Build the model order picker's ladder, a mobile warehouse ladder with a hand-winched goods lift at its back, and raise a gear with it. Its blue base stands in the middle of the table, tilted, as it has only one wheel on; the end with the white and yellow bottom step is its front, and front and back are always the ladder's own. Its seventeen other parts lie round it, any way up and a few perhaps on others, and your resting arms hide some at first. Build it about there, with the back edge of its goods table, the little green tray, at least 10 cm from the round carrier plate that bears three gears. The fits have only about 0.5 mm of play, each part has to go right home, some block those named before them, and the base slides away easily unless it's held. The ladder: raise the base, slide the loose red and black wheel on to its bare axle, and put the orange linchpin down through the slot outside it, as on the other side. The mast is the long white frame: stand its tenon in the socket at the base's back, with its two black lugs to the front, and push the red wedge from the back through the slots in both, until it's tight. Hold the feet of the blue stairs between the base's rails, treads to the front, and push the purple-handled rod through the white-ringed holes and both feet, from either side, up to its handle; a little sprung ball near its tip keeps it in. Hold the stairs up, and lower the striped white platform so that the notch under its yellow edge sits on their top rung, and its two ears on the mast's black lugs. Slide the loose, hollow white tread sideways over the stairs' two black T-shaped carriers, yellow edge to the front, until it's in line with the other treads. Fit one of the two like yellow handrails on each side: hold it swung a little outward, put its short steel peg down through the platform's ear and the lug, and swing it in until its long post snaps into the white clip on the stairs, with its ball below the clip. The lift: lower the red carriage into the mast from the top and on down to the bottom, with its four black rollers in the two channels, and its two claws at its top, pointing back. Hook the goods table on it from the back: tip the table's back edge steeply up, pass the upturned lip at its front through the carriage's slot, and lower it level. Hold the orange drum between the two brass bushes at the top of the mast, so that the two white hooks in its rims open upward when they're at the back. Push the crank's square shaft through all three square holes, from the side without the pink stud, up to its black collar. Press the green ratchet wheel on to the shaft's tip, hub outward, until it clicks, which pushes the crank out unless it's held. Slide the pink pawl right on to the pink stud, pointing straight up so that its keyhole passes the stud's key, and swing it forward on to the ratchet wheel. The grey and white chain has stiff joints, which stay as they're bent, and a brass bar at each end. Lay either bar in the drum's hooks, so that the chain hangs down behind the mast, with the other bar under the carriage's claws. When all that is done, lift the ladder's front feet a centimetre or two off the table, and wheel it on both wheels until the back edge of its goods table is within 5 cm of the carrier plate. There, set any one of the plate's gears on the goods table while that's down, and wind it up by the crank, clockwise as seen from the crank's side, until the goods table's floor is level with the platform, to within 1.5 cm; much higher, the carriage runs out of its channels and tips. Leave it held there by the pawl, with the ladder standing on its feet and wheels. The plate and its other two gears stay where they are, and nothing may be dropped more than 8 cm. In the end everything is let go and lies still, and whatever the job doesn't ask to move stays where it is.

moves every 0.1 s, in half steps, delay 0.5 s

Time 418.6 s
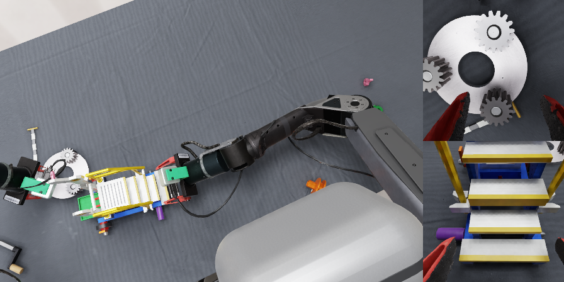C576 R465715276419555477473500596087 L386714276516599498471503404059

L490508482
L490508482493498501500
L491508485493498501500
L493508486
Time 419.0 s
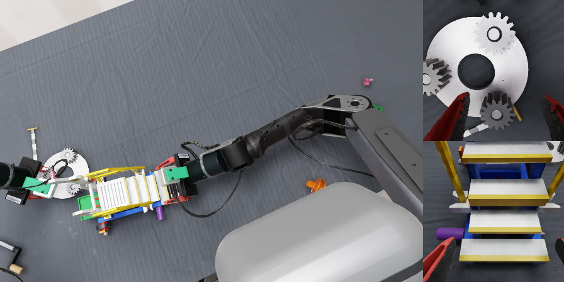C576 R465715276419555477473500596087 L387715276517599497471502404059

L492506483
L489504482
L487504481
L489502482
